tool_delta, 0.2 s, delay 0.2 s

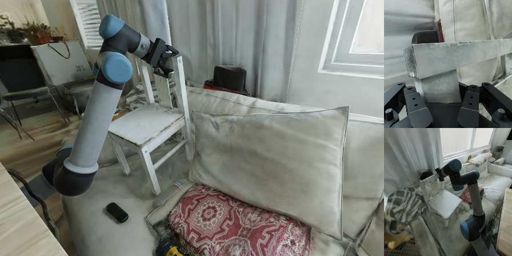R -85 130 825, 60 56 57, -48 82 -31, 1. Camera 592, -3 46 89, 100 7 0

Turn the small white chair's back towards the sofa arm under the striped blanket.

R464494456499495498499
